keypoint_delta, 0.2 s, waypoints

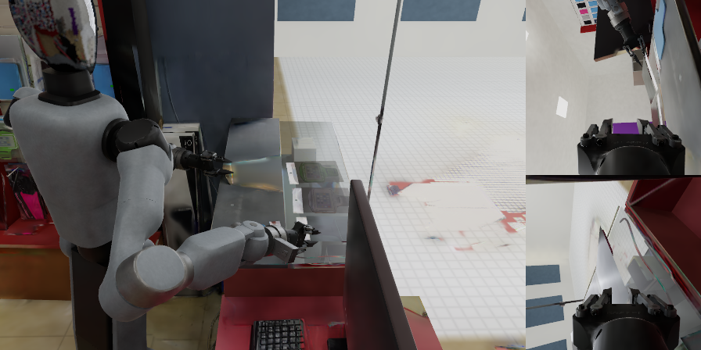R 162 743 991, 66 42 62, -31 91 -29, 27. L -112 665 1284, 88 -8 -47, 11 99 3, 40. Camera 765, 0 48 88, 100 0 0

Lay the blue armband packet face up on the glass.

R505490489500511498489519491 L500500500500505500500496500
